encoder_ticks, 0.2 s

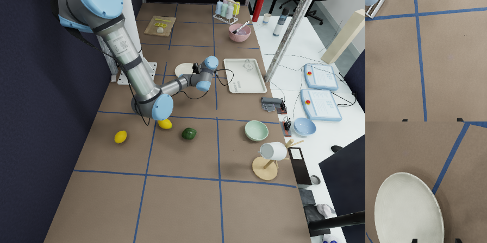R joints 39 -54 73 -39 143 52, 437 -81 75, -29 52 -80, 39 -70 -60, 48. L joints -86 -82 -106 -81 -135 2, 413 778 219, -9 1 -100, -8 -100 -1, 62. Camera 418 -1120 1000, -4 56 -82, 100 7 0
2497,1438,2877,1599,3680,2643,48,1074,1116,846,1126,509,2074,62

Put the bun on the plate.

2500,1435,2886,1590,3682,2641,48,1074,1116,846,1126,509,2074,62
